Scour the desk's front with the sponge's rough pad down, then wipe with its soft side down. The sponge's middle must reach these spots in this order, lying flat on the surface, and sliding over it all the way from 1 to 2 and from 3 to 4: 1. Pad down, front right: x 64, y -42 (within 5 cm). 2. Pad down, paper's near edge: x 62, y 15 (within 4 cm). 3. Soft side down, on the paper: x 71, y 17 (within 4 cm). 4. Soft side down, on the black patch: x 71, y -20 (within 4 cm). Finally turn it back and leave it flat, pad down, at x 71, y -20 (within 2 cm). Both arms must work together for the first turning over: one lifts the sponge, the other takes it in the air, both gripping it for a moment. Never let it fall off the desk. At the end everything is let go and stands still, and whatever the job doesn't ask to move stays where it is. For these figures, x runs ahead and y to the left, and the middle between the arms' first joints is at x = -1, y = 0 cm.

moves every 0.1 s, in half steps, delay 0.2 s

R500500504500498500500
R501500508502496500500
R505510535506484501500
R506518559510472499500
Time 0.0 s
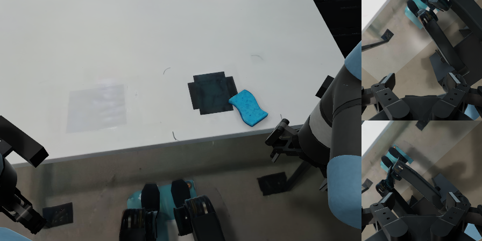C560 R548639303498600500580502440085 L426644290498600496581499441085

R510542599518454500500
R513566632522438498500
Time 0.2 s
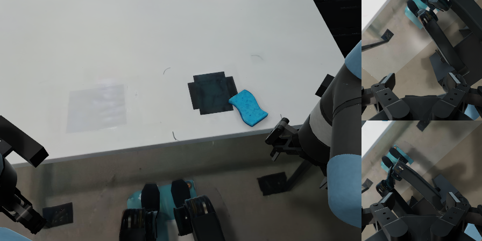C560 R548639304498600501581502442085 L426644290498600496581499441085

R517596658528426499500
R517620676530418499500
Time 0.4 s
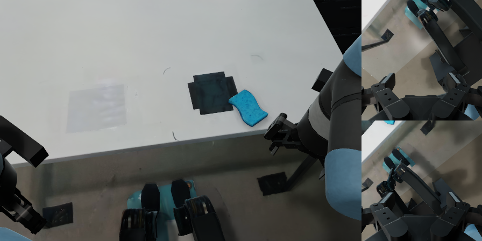C560 R549640309498600505586504448085 L426644290498600496581499441085

R518640687532414499500
R518652691532412497500
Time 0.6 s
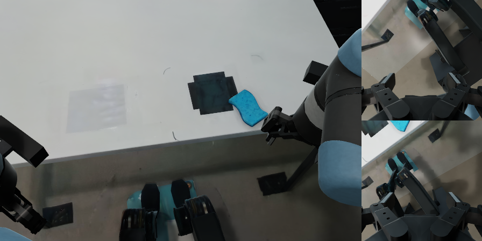C560 R550645318497599510592506462085 L426644290498600496581499441085

R520658691532410497500
R520662691532410497500
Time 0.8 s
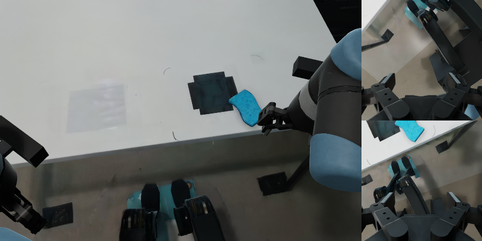C560 R551653330495599516597508479085 L426644290498600496581499441085

R518664687532410497500
R519666681534410497500
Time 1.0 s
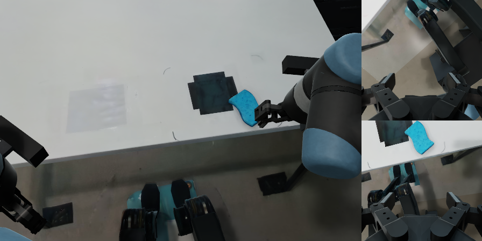C560 R552661342492597522600508498085 L426644290498600496581499441085

R517660660530416499500
R514656642528422499500
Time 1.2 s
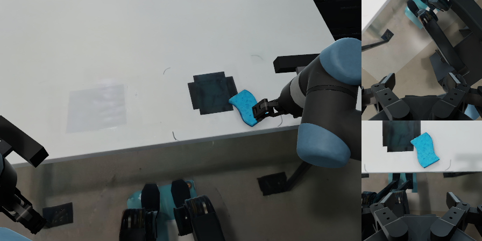C560 R554671353488596527598507518085 L426644290498600496581499441085

R510636607522440500500
R508618581516454500500
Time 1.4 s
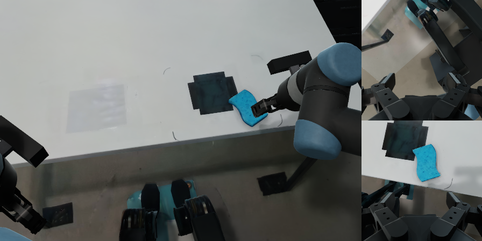C560 R555680364484594531593505535085 L426644290498600496581499441085

R505586551510470499500
R503562528506482501500
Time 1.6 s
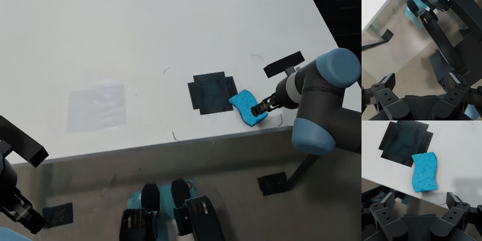C560 R556688371479592533587502548085 L426644290498600496581499441085

R501540512502490500500
R500526504
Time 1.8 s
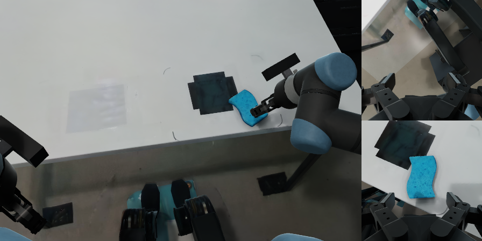C560 R556693375477591534584500555085 L426644290498600496581499441085

R498518500
R498514498
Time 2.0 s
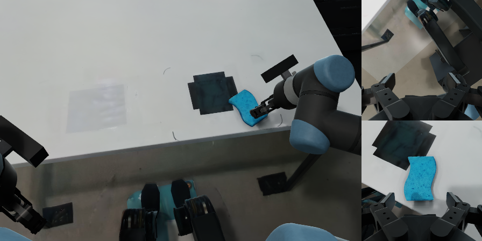C560 R556696377476591535582500557085 L426644290498600496581499441085

R498512496
R498510496
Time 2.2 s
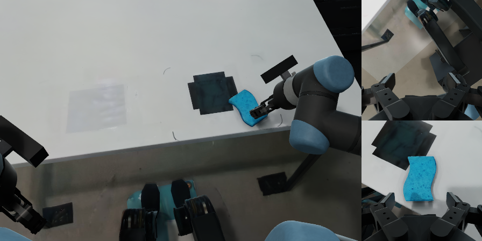C560 R556696377476591535582500557085 L426644290498600496581499441085

R498506498
hold
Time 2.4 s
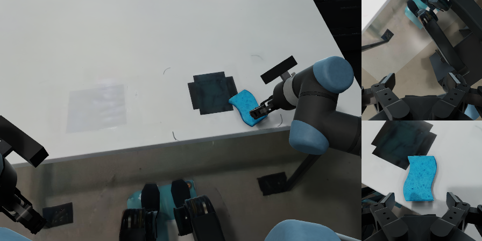C560 R556697377476591535582500557085 L426644290498600496581499441085

hold
hold
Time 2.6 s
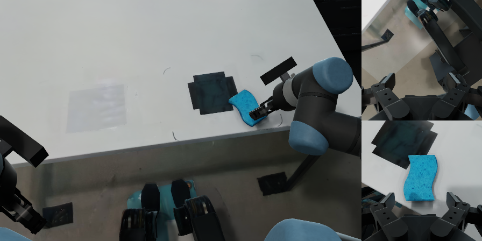C560 R556698376476591534582500558085 L426644290498600496581499441085

hold
hold
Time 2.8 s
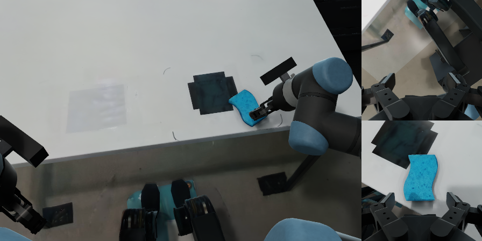C560 R556698376476591534582500557085 L426644290498600496581499441085

R498504502
R496510504
R489532509500502500500
R483552512
R478566518500504500500
R476574520
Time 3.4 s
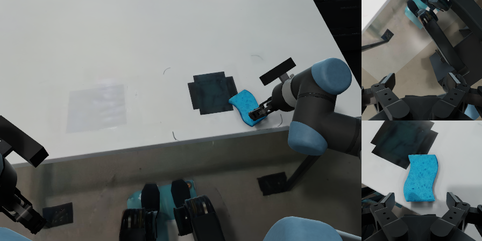C560 R556699377476591534582500557085 L426644290498600496581499441085

R478564518
R482554516
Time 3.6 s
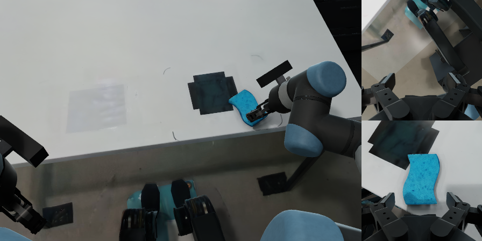C560 R554703378476591534582501557085 L426644290498600496581499441085

R487536511
R493524507
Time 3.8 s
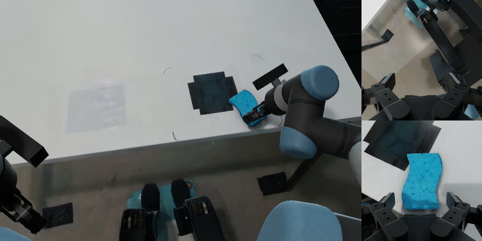C560 R553707379476591534583501556085 L426644290498600496581499441085

R496514504
R498508502
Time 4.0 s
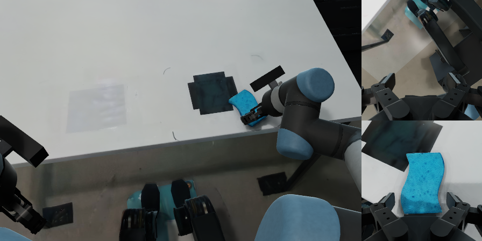C560 R552710380476591534583501556085 L426644290498600496581499441085

R498504502
hold
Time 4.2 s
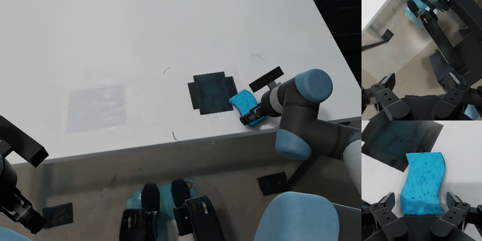C560 R552710380476591534583501556085 L426644290498600496581499441085

R500500500502500500460
R500500500502500500460
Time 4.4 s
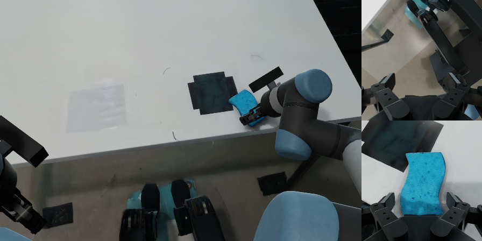C560 R552711380476591534583501556085 L426644290498600496581499441085

R500498500500502500460
hold
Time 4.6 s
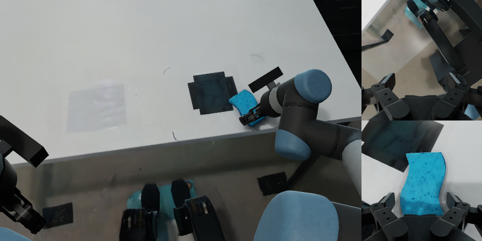C560 R552711380476591534583500556085 L426644290498600496581499441085

R500498500500500500460
R500498500500500500460
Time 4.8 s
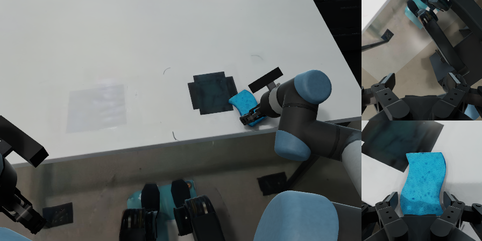C560 R552711380476591535583500556068 L426644290498600496581499441085

R500498500500500500460
R500498500500500500460
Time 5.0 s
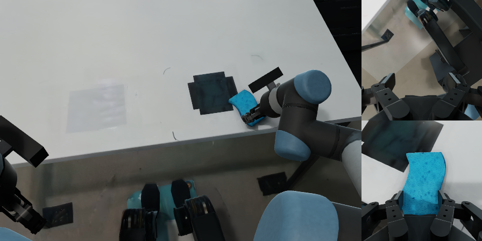C560 R552711380476591535583500555055 L426644290498600496581499441085

R502494500500500500460
R502490500
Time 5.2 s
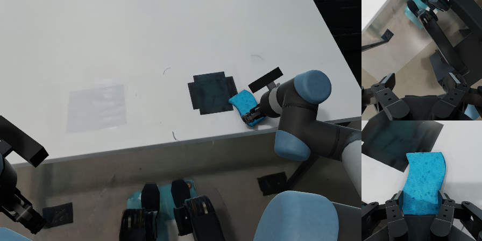C560 R552711380476591535583500556055 L426644290498600496581499441085

R522476500500508500490
R540462500500514498490
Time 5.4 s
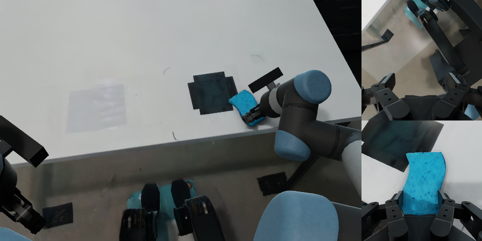C560 R552711380476591535583501556055 L426644290498600496581499441085

R580456500498524498490
R613456499498530498490
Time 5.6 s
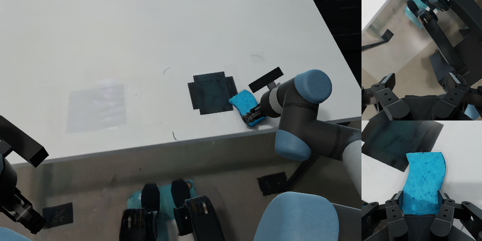C560 R552710380477591535584501555055 L426644290498600496581499441085

R641474500498536498490
R659494499496540498490
